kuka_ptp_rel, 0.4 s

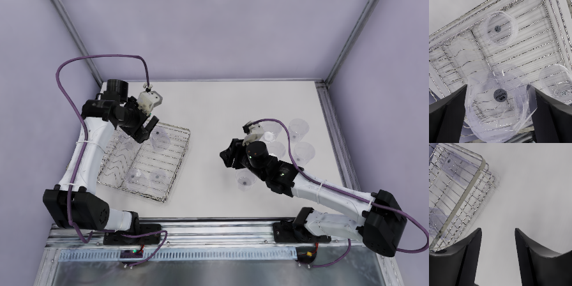R joints 51 62 37 0 15 37, 239 -40 185, 75 53 -40, 33 -82 -47, 43. L joints -5 80 83 -64 11 37, 310 265 234, 47 -24 -85, -67 -73 -16, 70. Camera -177 5 960, 51 0 -86, -1 -100 -1

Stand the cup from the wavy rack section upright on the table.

R: PTP_REL {A1 -2.57, A2 7.05, A3 0.28, A4 12.35, A5 2.90, A6 14.00}
R: GRIP(44.2)
L: PTP_REL {A1 -4.54, A2 10.17, A3 11.69, A4 -0.65, A5 1.11, A6 -37.31}
L: GRIP(29.2)
